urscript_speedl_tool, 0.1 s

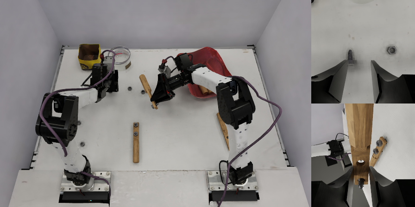R -3 843 491, -89 41 -20, 39 91 13, 26. L -215 904 614, 10 64 76, 99 -4 -10, 43. Camera 978, 0 87 49, 100 0 0

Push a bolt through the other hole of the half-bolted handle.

speedl(in_tool([0.000, 0.000, 0.000, 0.00, 0.00, 0.00]), a=5) # right
rq_move(255) # right
speedl(in_tool([-0.019, -0.006, 0.024, -0.01, -0.04, -0.02]), a=5) # left
rq_move(136) # left
